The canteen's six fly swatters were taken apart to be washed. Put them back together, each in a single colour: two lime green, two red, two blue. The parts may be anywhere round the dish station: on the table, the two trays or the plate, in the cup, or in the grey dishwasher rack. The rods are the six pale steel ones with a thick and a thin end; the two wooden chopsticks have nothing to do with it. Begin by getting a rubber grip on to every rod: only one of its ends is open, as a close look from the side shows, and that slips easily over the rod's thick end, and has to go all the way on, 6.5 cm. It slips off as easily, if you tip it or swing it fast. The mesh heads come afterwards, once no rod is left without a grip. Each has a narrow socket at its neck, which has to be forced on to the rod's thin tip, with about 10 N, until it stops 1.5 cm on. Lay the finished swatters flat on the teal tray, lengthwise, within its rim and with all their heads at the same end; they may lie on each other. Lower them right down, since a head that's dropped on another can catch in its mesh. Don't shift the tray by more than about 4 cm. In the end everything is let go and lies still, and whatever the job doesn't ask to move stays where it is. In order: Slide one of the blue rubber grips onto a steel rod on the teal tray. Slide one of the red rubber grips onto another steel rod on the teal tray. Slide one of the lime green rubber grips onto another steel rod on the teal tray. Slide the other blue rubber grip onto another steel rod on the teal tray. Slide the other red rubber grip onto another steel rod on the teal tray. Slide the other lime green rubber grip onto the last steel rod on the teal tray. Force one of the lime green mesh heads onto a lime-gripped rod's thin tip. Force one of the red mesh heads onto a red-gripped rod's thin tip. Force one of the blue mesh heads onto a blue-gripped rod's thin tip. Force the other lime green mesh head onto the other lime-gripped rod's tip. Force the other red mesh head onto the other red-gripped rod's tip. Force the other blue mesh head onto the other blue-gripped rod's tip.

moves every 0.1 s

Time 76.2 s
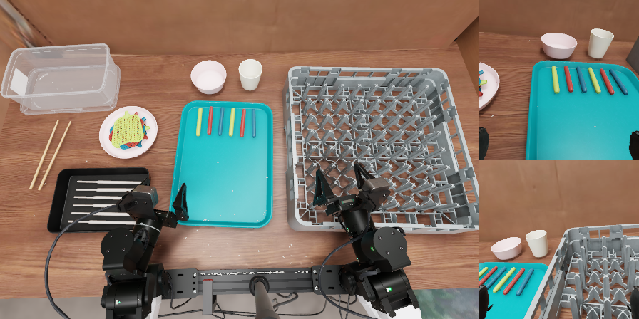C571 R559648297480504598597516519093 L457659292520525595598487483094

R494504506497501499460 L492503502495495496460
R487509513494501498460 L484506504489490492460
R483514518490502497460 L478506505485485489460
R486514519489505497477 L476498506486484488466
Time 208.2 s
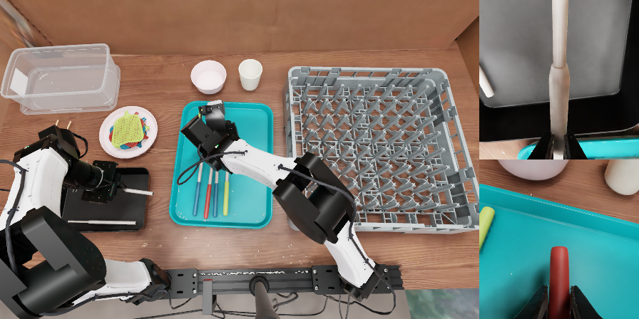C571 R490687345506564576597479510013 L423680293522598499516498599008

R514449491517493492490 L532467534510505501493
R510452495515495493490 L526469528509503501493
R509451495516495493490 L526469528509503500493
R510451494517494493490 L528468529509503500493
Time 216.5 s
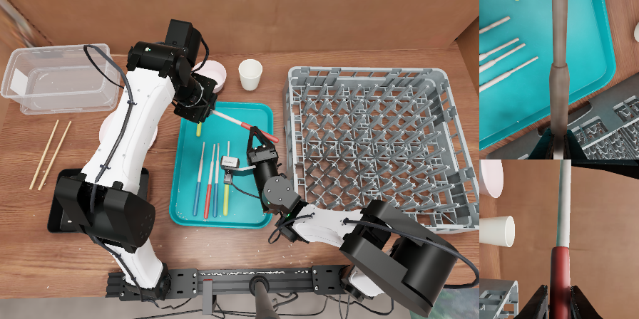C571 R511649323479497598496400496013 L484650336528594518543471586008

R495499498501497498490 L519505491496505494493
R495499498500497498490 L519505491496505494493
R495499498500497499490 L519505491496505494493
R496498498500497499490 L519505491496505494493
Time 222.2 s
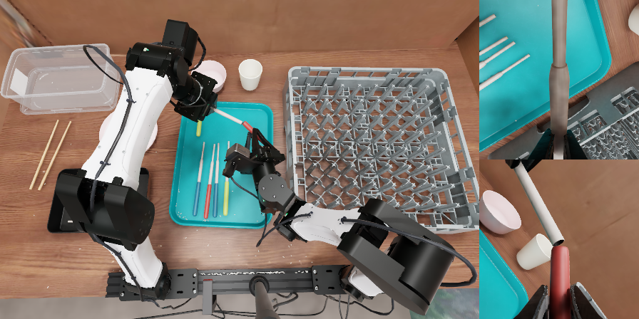C571 R511654324481504598559420514013 L485651338533592518547467582008

R502500496499502494490
R503499496500502495490
R502495496501501497490
R501494496
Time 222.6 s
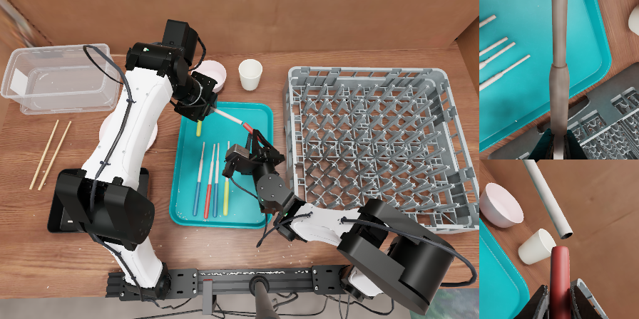C571 R511655324482506598556419515013 L485651338533593518547467582008

R501494496
R501494497
R501494497
R501496497
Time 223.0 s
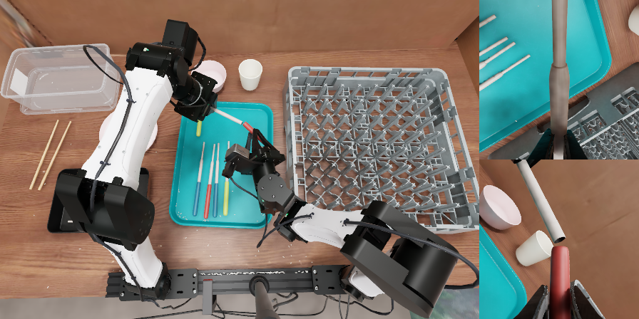C571 R511654323482505598556418514013 L485651338533593518547467582008

R501499498
R501502499
R501502499
R501502499
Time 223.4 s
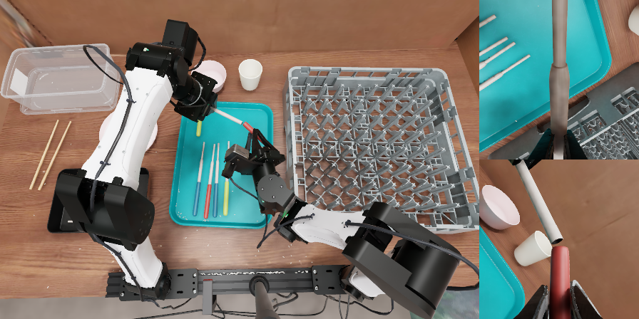C571 R511653323483505598555418514013 L485651338533593518547467582008

R501502499
R501502499
R501502499
R501502499
R501502499
R501502499
R501503499
R501504498
R500503498
hold
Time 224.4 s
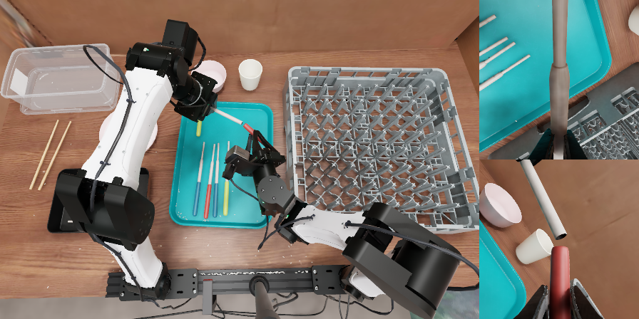C571 R511654323482505598555417514013 L485651338533593518547467582008

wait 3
L504500499
L508500497500502500493
L508500497
L508500497
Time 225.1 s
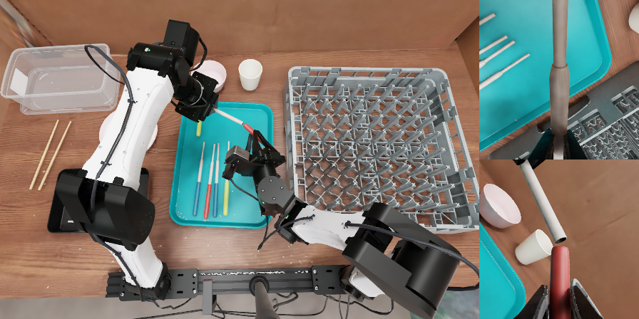C571 R511654323483505598555418514013 L486651337533593518548467582008

L507500497
L506500498
R500495501503500497490 L503500499
R500487501506500495490 L500499501501500500493
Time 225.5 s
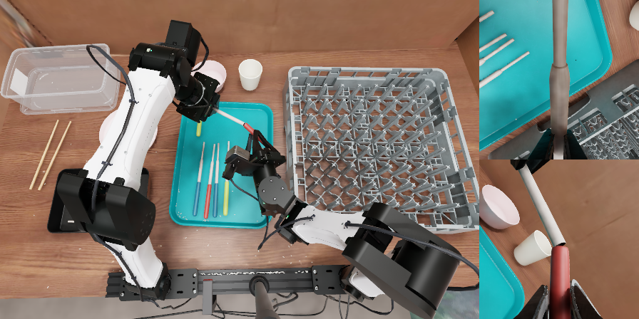C571 R511653322482504598554417513013 L487651337534593518548467582008

R499489501506500495490
R499492502504500497490
R498491502504500495490 L498500500500499501493
R497490502505499491490 L498501499499498501493
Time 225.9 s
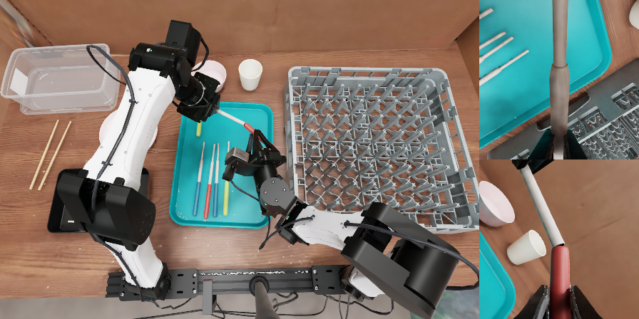C571 R512652322483502598549413510013 L487651337534592518547467582008

R497488502506499488490 L497501498498497501493
R497487502507499487490 L497501496497496501493
R497488502507499486490 L498501497497497501493
R497488502507499486490 L499501497498497501493
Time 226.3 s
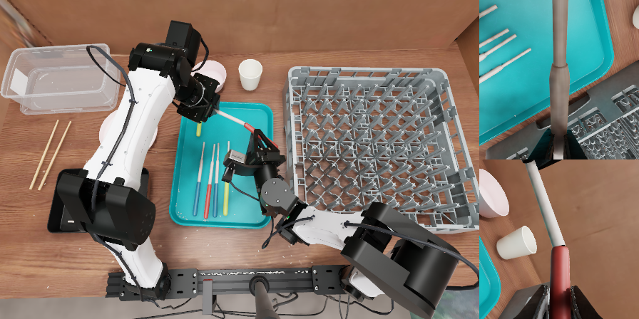C571 R512651322483500599535407506013 L487651336534593517545468584008

R497489502507499486490 L499501497
R497489502506499485490 L500502497498499501493
R496490502506499482490 L501502495
R496490502507499478490 L503501496499501501493
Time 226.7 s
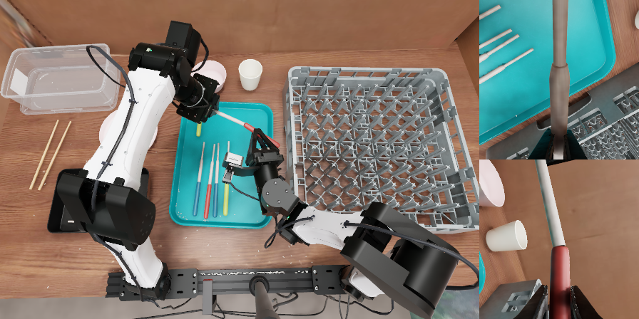C571 R512650322483499599519402502013 L486651336533593516544469584008

R496491502507499475490 L506501496
R496492502507498474490 L509501496500503500493
R495493502505498481490 L511500494499504499493
R495494502503497488490 L512500493498504498493
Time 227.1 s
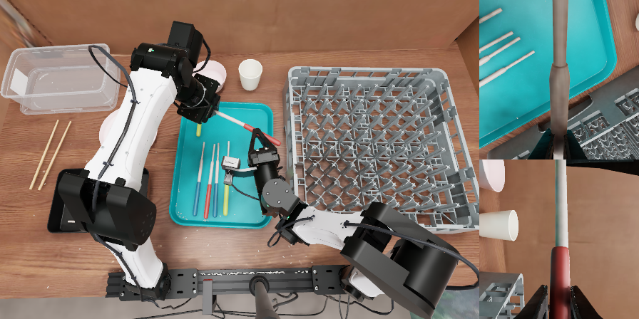C571 R512650322483498599497400498013 L486652336531594516545470584008

R495494502502497494490 L515499493498503497493
R495494502502497497490 L516498493499504496493
R495494502501497498490 L516498493499504496493
R495494502501497499490 L516498492498504496493
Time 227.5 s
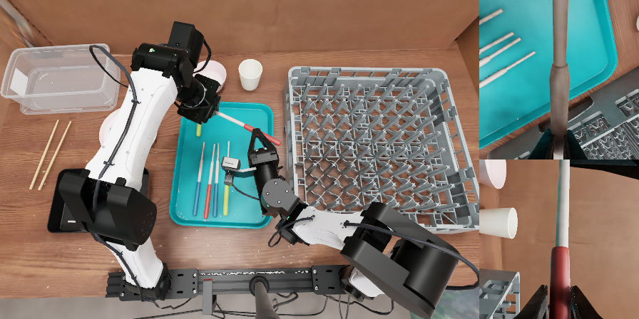C571 R512650322483499599494400497013 L486652336531594516546470584008

R495494502501497499490 L516498491498504496493
R495494502501497499490 L516498492498503496493
R494493502501497500490 L515498493498503496493
R494494501501497501490 L515497493498503495493
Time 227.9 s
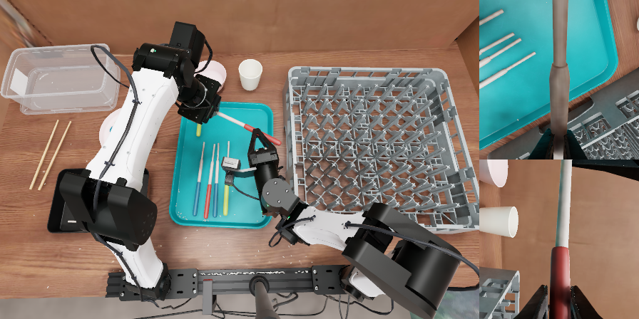C571 R512650322483499599492400498013 L487652336530594517545471584008

R493494501501496501490 L514498493499504495493
R493494501501497501490 L514498494499504495493
R493494500501496501490 L513498493499504496493
R493494501501497502490 L512498493498504496493
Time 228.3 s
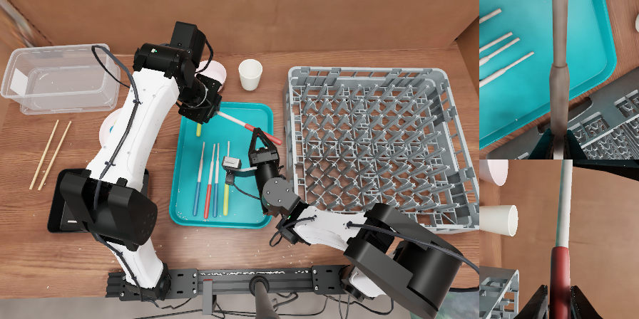C571 R513650323483499599491400498013 L487652336530594517545470584008

R493495501501497502490 L512498493498504496493
R493494501502497502490 L512498493498504496493
R493495501501497502490 L512498493498504496493
R493495501501497502490 L512498493498504496493
R493494501502497502490 L512498493498504496493
R493495501501497502490 L512498493498504496493
R493495500501497502490 L512498493498504496493
R493495501501497502490 L512498493498504496493
R496498500501498501490 L503499498499502498493
R499500500500500500490 L497500501500501499493
R500501500 L495501502500500500493
L493500503501501499493
L491499505
R499502501498500508490 L489499507502502499493
R498504501496500516490 L488498509503502498493
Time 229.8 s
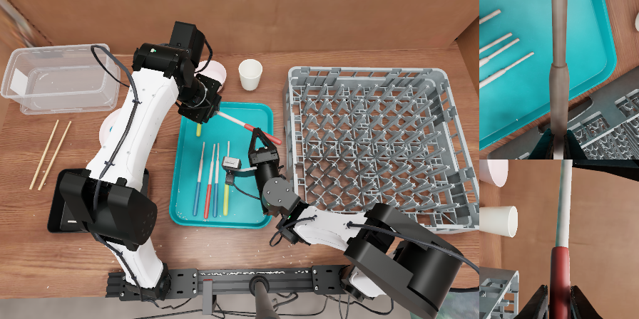C571 R512650322483499598493400498013 L487652336531594517546470583008

R498505502494500524490 L488498509503501499493
R499507503493501528490 L489499507
R498508504492501530490 L489499507
R498508505492501531490 L488499507
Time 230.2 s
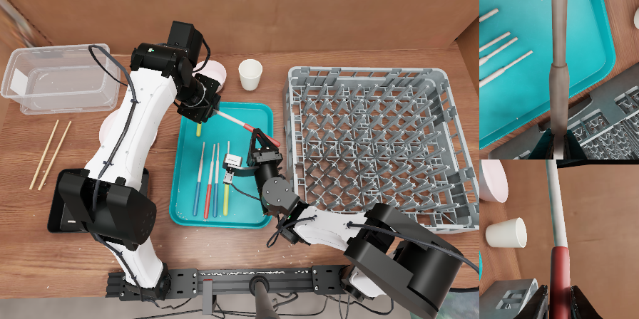C571 R512651322482501598517401504013 L487651336532593517547469583008

R497508505492501531490 L488499507
R496509505492501531490 L488499507
R498511505491501531490 L486500507502498502493
R498511506491501531490 L489500506502498502493
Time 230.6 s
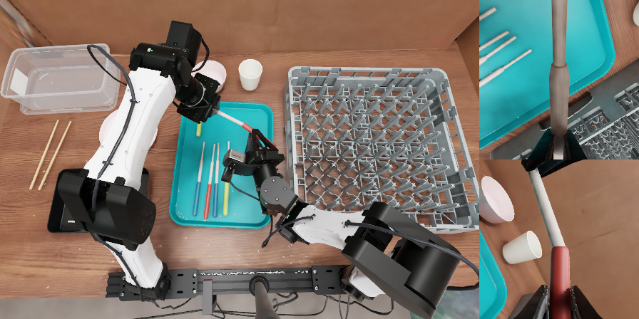C571 R511652323480502598542410511013 L487651336534593516548468582008

R499509505493502524490 L491500505
R501508505495503516490 L493500505
R502507504496503511490 L494500504
R503506504497504507490 L495500504
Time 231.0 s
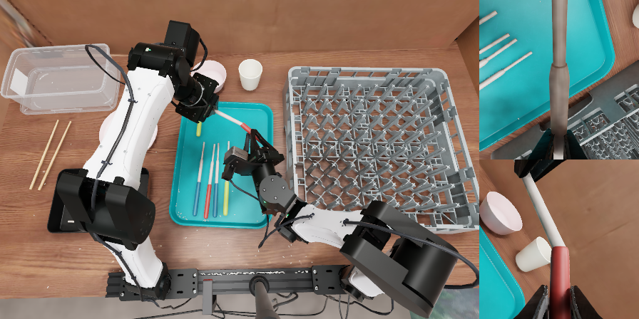C571 R509653323478503598554417515013 L486651337534593517548468582008

R504506504498504505490 L495500503
R504505504498504504490 L496500503
R505505503499504503490 L497500502
R505504502499504501490 L497500502
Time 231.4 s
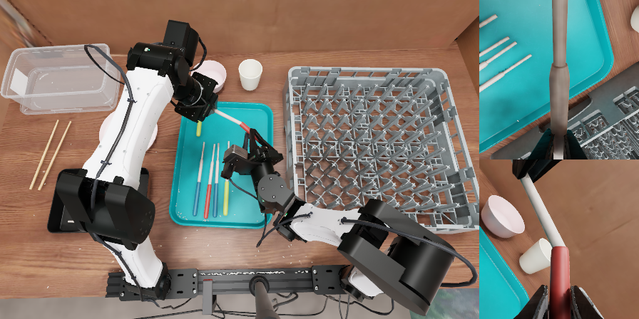C571 R509653324478503598558420516013 L485651337533593518548468581008

R505504502499503500490 L498500501
R506503501499503499490
R505503501500503499490
R505503501500503498490
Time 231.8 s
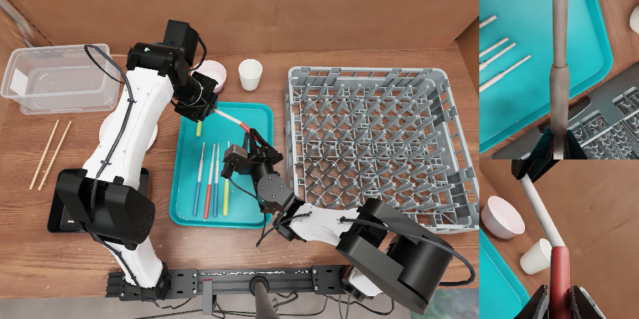C571 R509654324479503598559421516013 L485651338533593518548467581008

R505503501500503498490
R505503500
R505503500
R505503500
R505503500
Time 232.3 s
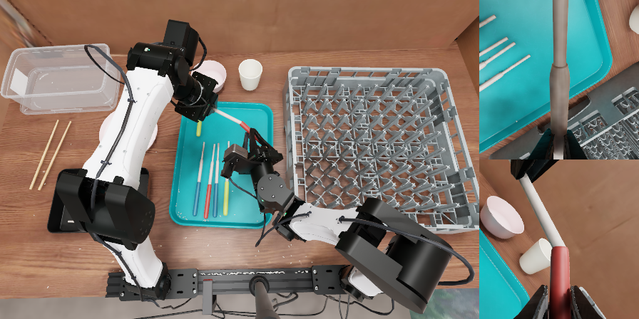C571 R509654324479503598559421515013 L485651338533593518548467582008

R504503500
R504503500
R504503500
R504503500
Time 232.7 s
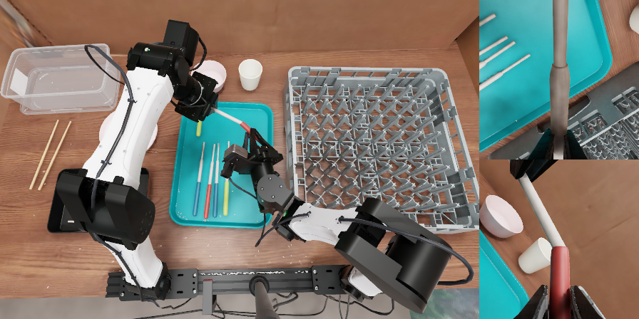C571 R509653324480503598559420515013 L486651338533593518547467582008

R503503500
R503503500
R503503500
R503503500
R503503500
R503503500
R503502500
R502502500
R502502500
R502502500
R502502500
R502502500
R502502500
R502502500
R502502500
R502502500
R502502500
R502502500
R502501500
R503503499
R505505498
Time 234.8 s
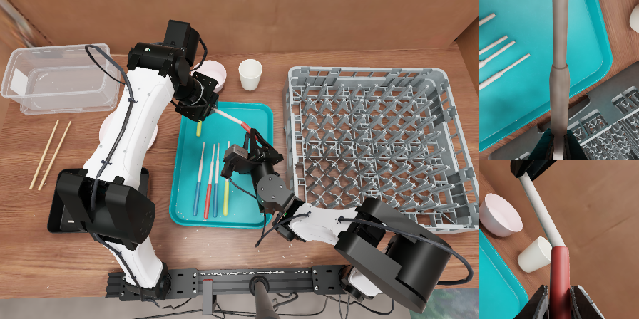C571 R509654324480503598558420514013 L486651337533593518548467582008

R505505498
R504504499 L497500501
R503503500 L496500501
R502503500 L496500501
R502503500 L496500501
R502503500 L496500501
R502503500 L496500501
R502503500 L496500501
R503503500 L497500501
R503503500 L496500501
R502503500 L497500501
R502503500 L497500501
R502503500 L496500501
R504504498 L496500501
R506506497 L496500501
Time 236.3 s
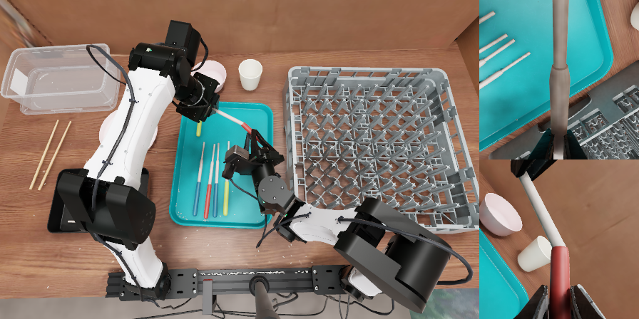C571 R510654323480502598558420514013 L486651337534593517548467582008

R505504498 L496500501
R504504499 L496500502
R504504500 L495499503
R504504500 L495499503
R503504500 L495499503
R503504500 L495499503
R503503500 L495499503
R503503500 L495499503
R503503500 L495499503
R503503500 L495499503
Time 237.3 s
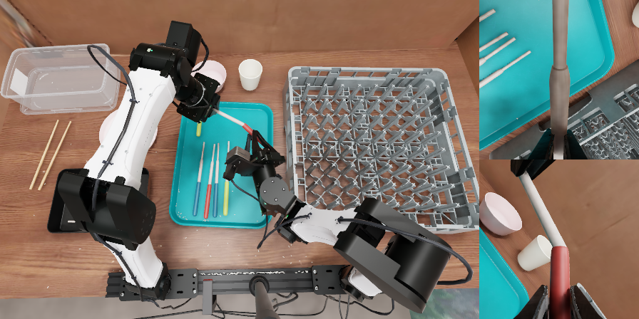C571 R512655323482503598558419513013 L486652337533593517548468582008

R503503500 L495499503
R494496501500497502490 L502498500
R481487499502491505490 L515497496500504496493
R479486498502490505490 L517497496499504495493
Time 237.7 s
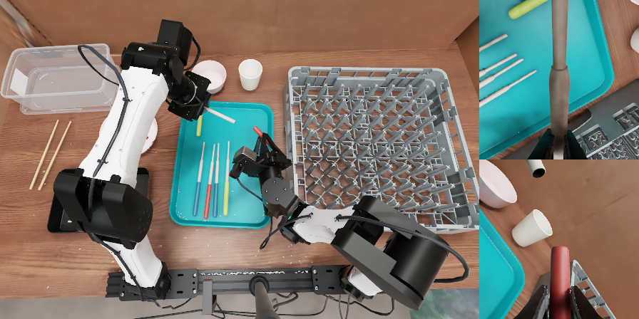C571 R517659323490507599555417511013 L480652339528594520545469584008

R480486498503490505490 L515497496499504495493
R482486499503491505490 L514497497500504496493
R485487500502493505490 L511498498500503497493
R489489500502495503490 L506498499
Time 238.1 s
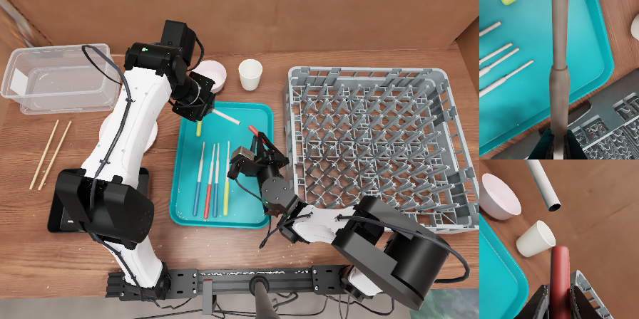C571 R514657323484505599557419513013 L484652338532593518547468582008

R494492499501497502490 L502499500
R497498499
hold
hold
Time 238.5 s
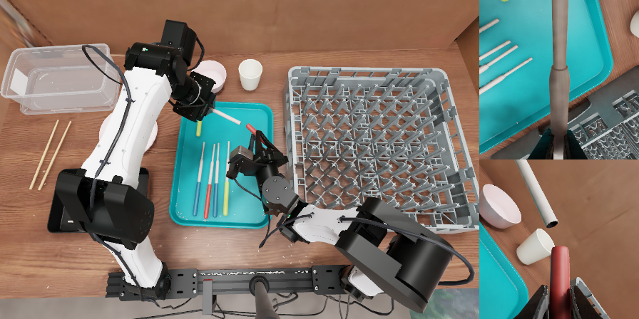C571 R513656323482504598558420514013 L484652338532593518547468582008

hold
R497501498
R495500497
R496500498
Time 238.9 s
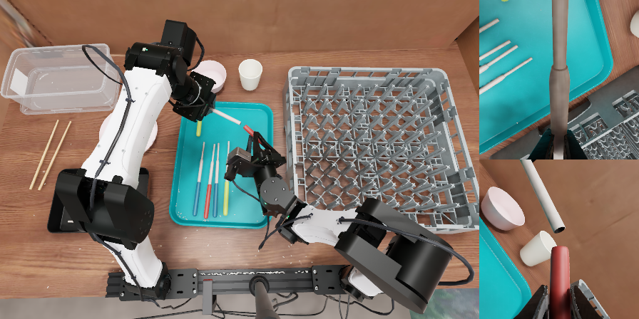C571 R511656322480504598557420515013 L484652338532593518547468582008

hold
R502501501
R503502501
R503502501
R502502501
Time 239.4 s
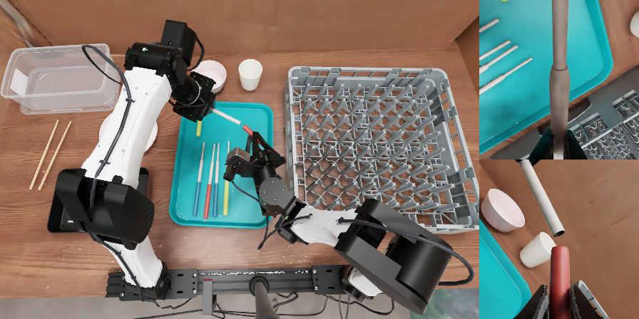C571 R511655322480504598558420515013 L484652338532593518547468582008

R501502501
R501502501
R500503500
R500503500
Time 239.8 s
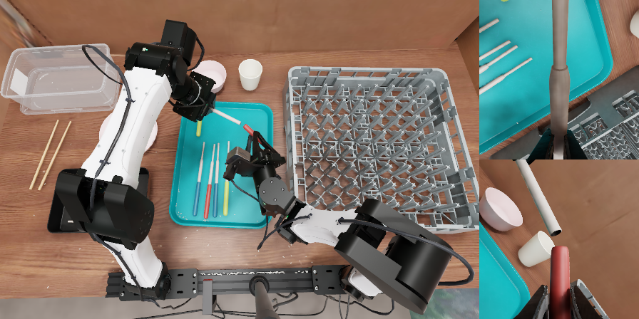C571 R511655323482504598558420514013 L484652338532593518547468582008

R500503500
R500503500
R500503500
R500503500
R500503500
R500504500
R500503500
hold
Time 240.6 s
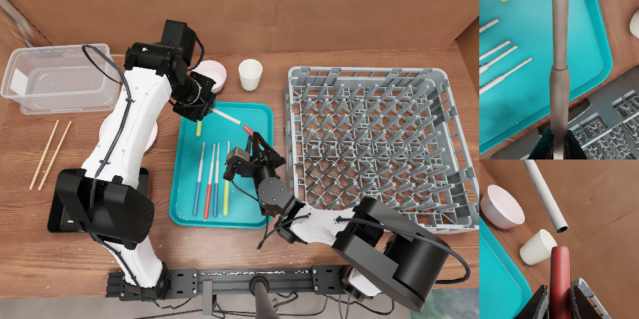C571 R511656323482505598557419515013 L484652338532593518547468582008

L508500497500502500493
L515500494500504500493
L516500494500504500493
L512500495500503500493
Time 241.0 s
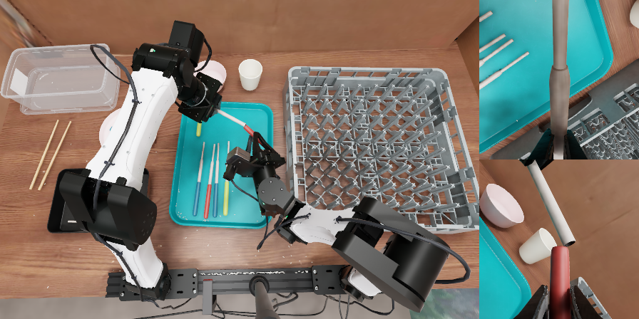C571 R511656323482505598557419514013 L488651337532593518550467580008

L509500495499503500493
L510500494499503500493
L511500494499503499493
R499495499502499499490 L509500494498502499493
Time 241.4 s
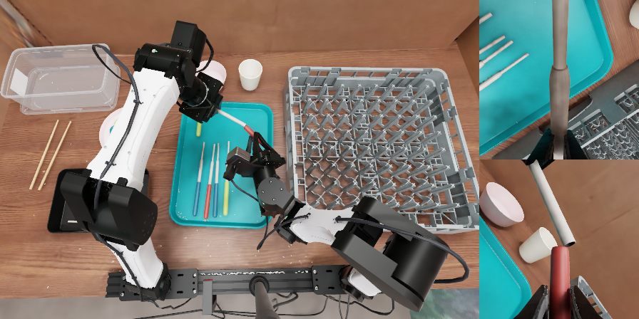C571 R512657323483505598557419514013 L488652337531593518550467580008

R499492499503499498490 L507500494498502498493
R499489500504499497490 L504500494497501499493
R499487499506499496490 L502501493497501499493
R498485499506498496490 L501501494497500499493
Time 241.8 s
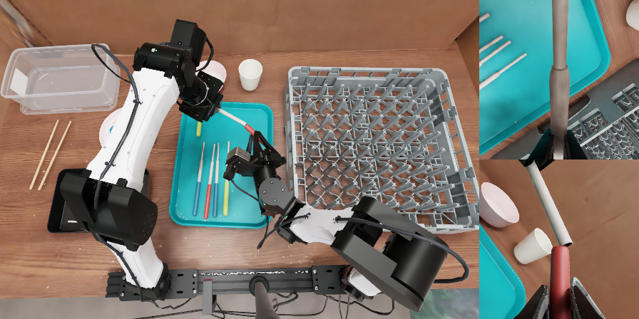C571 R512655323483502599555418511013 L488651338532593519550466580008

R497488499505498496490 L501503494496500499493
R497490500504498497490 L501504494496500499493
R498492500503498498490 L501504494496501499493
R498494500 L501504494496501499493
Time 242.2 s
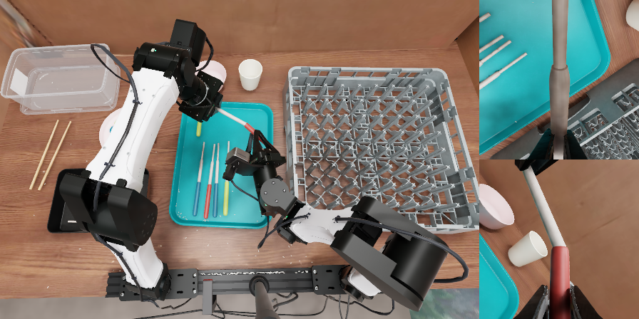C571 R512654323483500599554416509013 L488651337532593519550466580008

R498495500 L501504494496501499493
R498495500 L501504494496501499493
R498495500 L501504495497500499493
R499496500 L501504496
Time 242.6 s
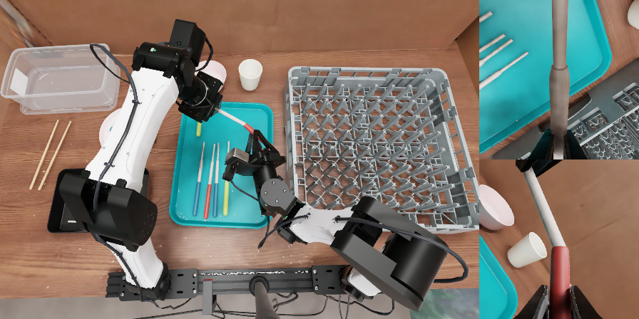C571 R511653323482500598552415509013 L488650337532593519550467580008

R499496500 L502504496
R499496500 L502504497
R499496499 L502504497
R499497499 L502504497
R499497499 L503504497
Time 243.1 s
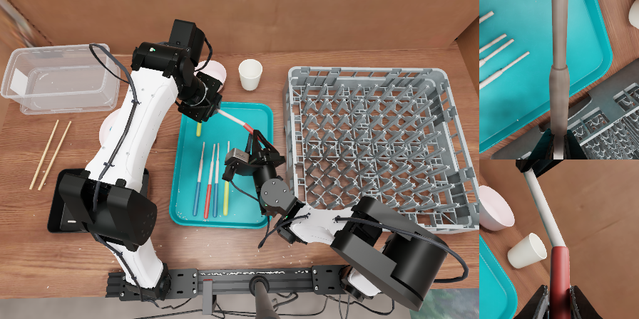C571 R511653323482500598552415509013 L487650337532593518550467580008

R500497500 L502504497
R500497500 L502504497
R500497500 L502504498
R499497500 L502503498
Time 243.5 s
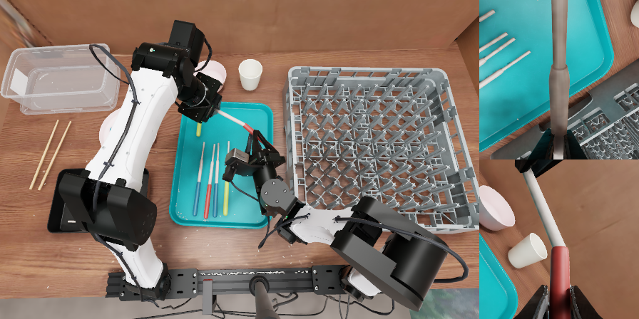C571 R511653323482500598552415509013 L487651337532593518549468581008

R499497500 L502502498
R500497500 L502502499
R500497500 L502501499
R499497500 L502501499
R499497500 L502501499
R500497500 L502501499
R500497501 L502501499
R500497500 L502501499
R499497500 L502501499
R500497500 L502501499
R500497501 L502501499
R500496500502500496490 L501502498499500500493
R499494500503500492490 L501502497498499500493
R499493500505500488490 L501502496497498500493
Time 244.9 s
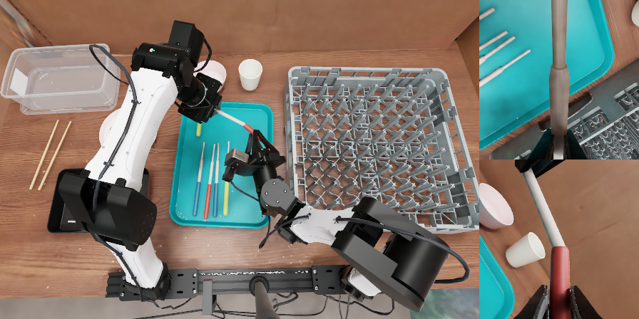C571 R511653323482499598548413508013 L488651336533593517548468581008

R499493500505500486490 L500502495496497500493
R499493500506500484490 L501503494496497500493
R499494500506500483490 L501503494496497500493
R498494500505500483490 L502503494496497501493
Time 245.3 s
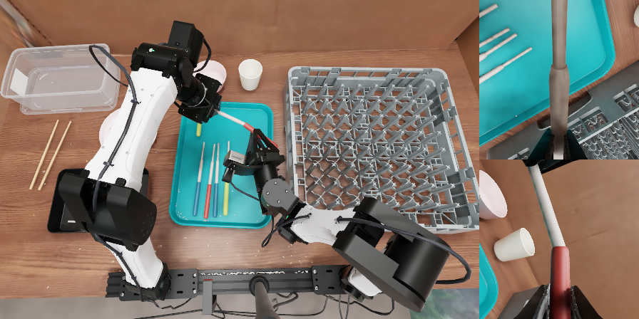C571 R512652323482498598534406504013 L487651336533593516546469583008

R498495500505500483490 L502503494496498501493
R497496500505499484490 L503503494497499501493
R497497500505499484490 L503502495
R497498500504499484490 L504502495
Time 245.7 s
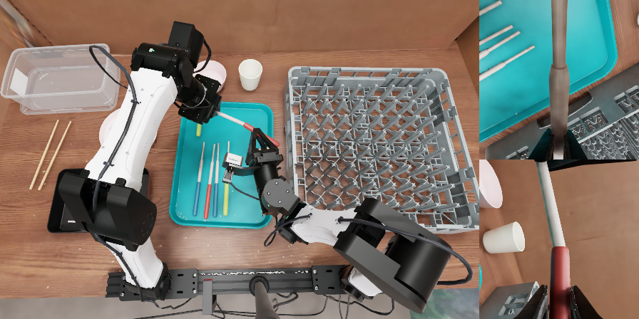C571 R512651323482497598519402500013 L487651335533593515544470585008

R497498500504499484490 L504502495
R497500500504499481490 L506502496
R497501500504499477490 L507502496
R496503499503499481490 L510501495499502500493
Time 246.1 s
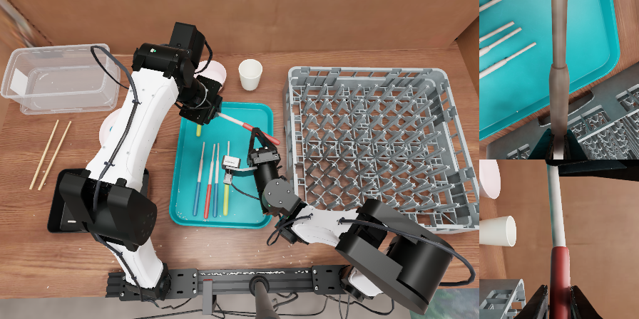C571 R511650323481496598502400496013 L489651334534593514544471585008

R495505499501498487490 L512500495
R496506499500498492490 L513500494499502499493
R496506500499499494490 L515499494
R497506499499499495490 L518499492498501499493
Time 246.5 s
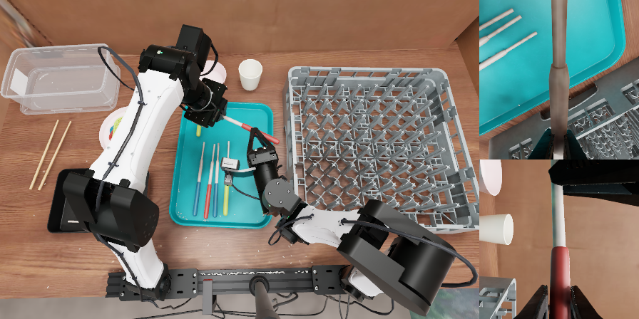C571 R511650322479496598494400495013 L492652332535593511546472584008

R497506499499499496490 L521498491498502499493
R498505499500500497490 L522497490
R498505499500500497490 L524497489498501498493
R498506499499500497490 L525497488498502498493
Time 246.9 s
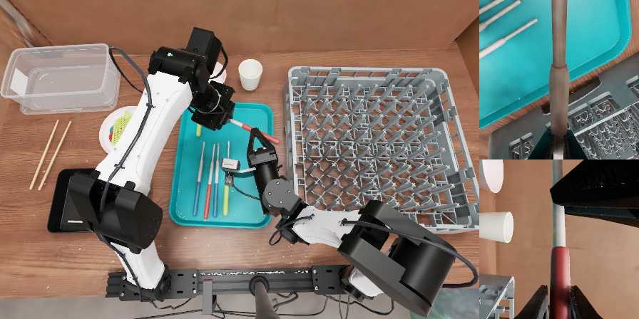C571 R511650322480497598491401495013 L496652330535593510547474584008

R497506499 L524497488498502498493
R497505499 L521497490
R497504499500500498490 L519496491
R497504499 L517496492498501498493
